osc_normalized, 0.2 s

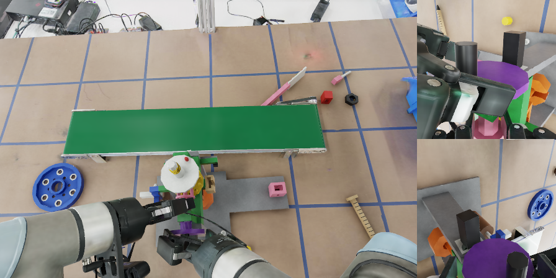R 224 46 253, 38 49 -78, -3 85 52, 86. L 278 52 258, 30 -64 -71, -2 74 -68, 33. Camera 179 -22 807, 41 3 -91, -2 -100 -5

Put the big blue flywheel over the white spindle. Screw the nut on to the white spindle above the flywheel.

[-0.029, -0.047, 0.069, 0.000, 0.000, 0.000, -0.96, -0.024, 0.056, 0.060, 0.000, 0.000, 0.000, 0.26]
